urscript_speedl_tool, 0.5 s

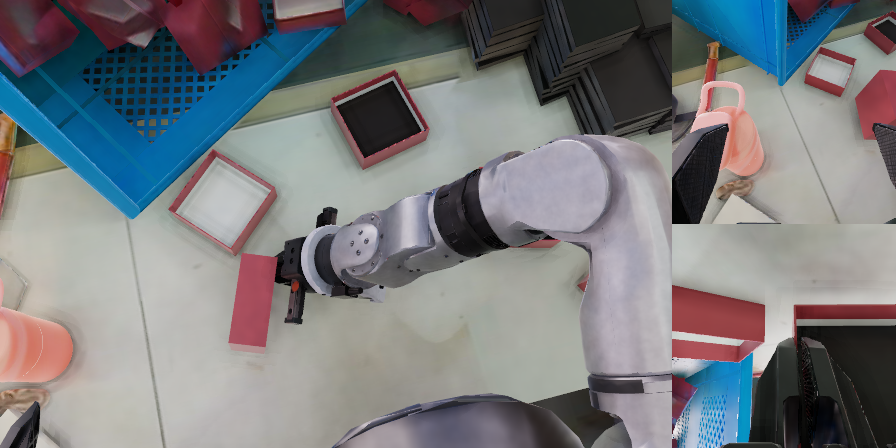R -68 656 129, -63 78 5, -10 -2 -99, 2. L -253 449 -7, 11 58 81, 99 -1 -13, 82. Camera 714, 0 96 26, 100 0 0

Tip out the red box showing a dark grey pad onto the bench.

speedl(in_tool([0.021, 0.003, 0.012, 0.00, -0.26, 0.00]), a=5) # right
rq_move(255) # right
speedl(in_tool([0.000, 0.000, 0.000, 0.00, 0.00, 0.00]), a=5) # left
rq_move(0) # left
